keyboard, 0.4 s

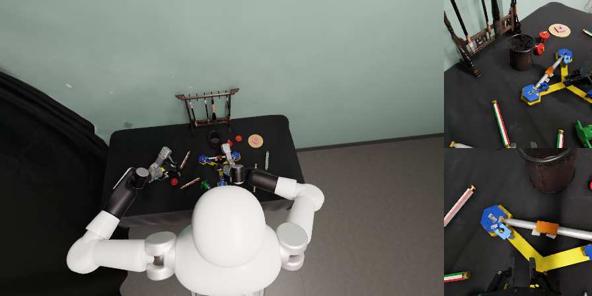R -54 1209 471, -44 75 49, 89 33 30, 20. L -282 1115 434, 47 71 52, 74 0 -67, 20. Camera 1267, -2 90 44, 100 2 0

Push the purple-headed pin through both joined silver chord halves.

R> d3 r1 s6 i4 q14 l8 L> x1
